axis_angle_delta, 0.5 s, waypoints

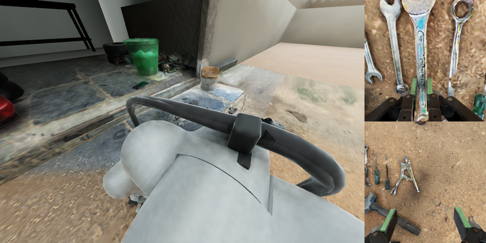R 302 -493 403, 46 0 -89, 1 -100 0, 90. L 494 -91 32, -2 1 -100, 9 -100 -2, 18. Camera 151 81 714, 0 73 -69, 100 0 0

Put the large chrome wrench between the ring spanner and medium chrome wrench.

right position: 0.0 0.0 0.0; rotation: -0.18 0.76 0.63 0.1; gripper: 9.1
left position: 0.4 -0.6 -1.8; rotation: -0.45 -0.86 0.25 1.0; gripper: 0.0
